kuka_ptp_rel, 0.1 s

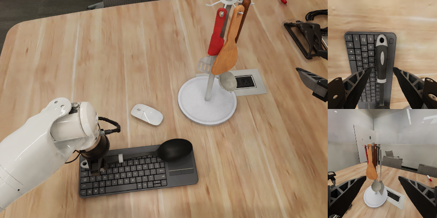R joints -52 18 32 -106 94 -15 29, 461 -369 345, 84 51 -17, 52 -85 0, 82. L joints 35 -47 -23 -94 -164 -44 77, 431 140 61, 11 -11 -99, 99 0 11, 53. Camera 95 16 800, 54 -8 -84, -14 -99 0

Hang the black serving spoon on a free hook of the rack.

R: GRIP(82.4)
L: PTP_REL {A1 0.53, A2 -0.29, A3 0.02, A4 0.64, A5 -0.04, A6 0.30, A7 -0.57}
L: GRIP(52.8)
